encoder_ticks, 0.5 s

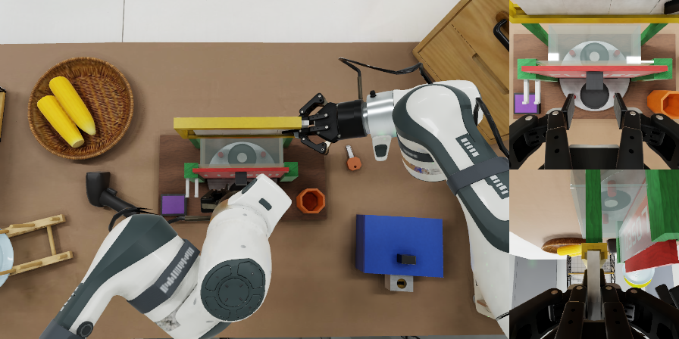R joints 5 29 5 -92 68 112 68, 664 -58 173, -1 89 -45, -100 -1 2, 11. L joints -28 1 -11 -116 19 134 -49, 531 47 195, 38 2 -93, 0 -100 -3, 50. Camera 484 11 870, 13 1 -99, -1 -100 -1
2099,2376,2109,999,2818,3321,2822,11,1727,2060,1919,723,2269,3575,1494,50

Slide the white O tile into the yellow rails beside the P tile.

2098,2380,2128,988,2864,3338,2786,0,1727,2060,1919,723,2269,3575,1494,50
